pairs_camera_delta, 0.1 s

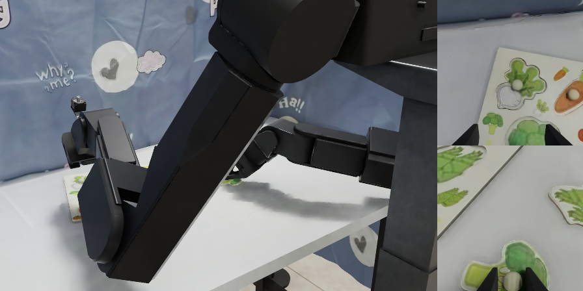R 25 67 1169, -59 52 62, 55 -31 78, 19. L -293 34 1074, -39 43 82, 85 -18 50, 47. Camera 510, 0 -93 -37

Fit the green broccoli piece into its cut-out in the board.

R: position x=-2 y=-14 z=-2 rotation rx=+1.2 ry=-0.6 rz=+1.4 grip=+7 | L: position x=+45 y=+9 z=+11 rotation rx=-0.7 ry=+5.4 rz=+1.5 grip=+1
